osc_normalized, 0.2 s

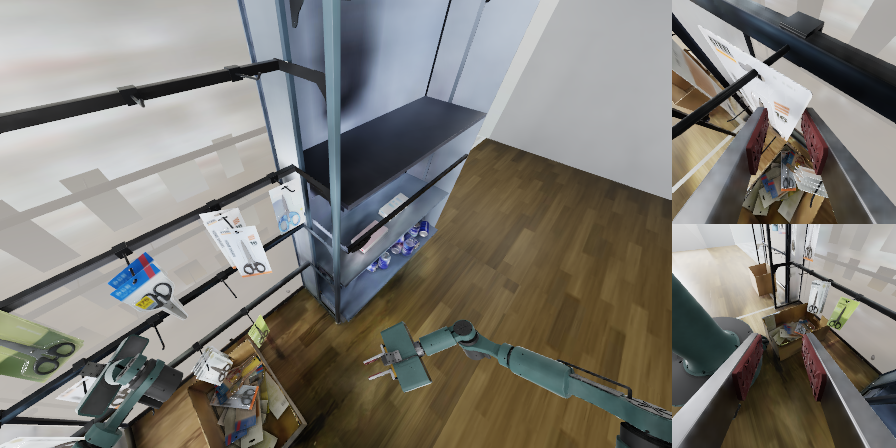R 444 -98 620, -23 85 -48, 96 26 0, 30. L 419 602 681, 8 73 -67, 99 -11 -1, 25. Base. Camera 303 0 1383, 68 0 -73, 0 -100 0

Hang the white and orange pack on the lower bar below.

[0.000, 0.000, 0.000, 0.000, 0.000, 0.000, 0.30, -0.024, -0.020, 0.005, 0.005, 0.003, -0.001, 0.48, 0.000, 0.000, 0.000]
